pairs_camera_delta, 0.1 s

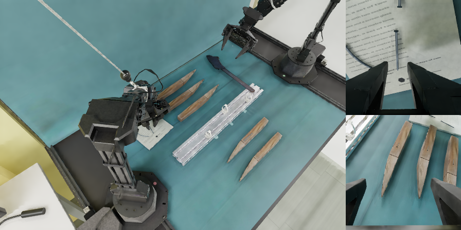R 245 -270 959, -55 82 -18, -84 -54 11, 65. L -86 41 884, -1 57 82, 86 -41 30, 19. Camera 792, 0 -56 -83

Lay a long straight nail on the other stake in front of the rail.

R: position x=+0 y=+0 z=+0 grip=+1 | L: position x=-1 y=+4 z=+9 rotation rx=+0.0 ry=+0.1 rz=+0.3 grip=+1
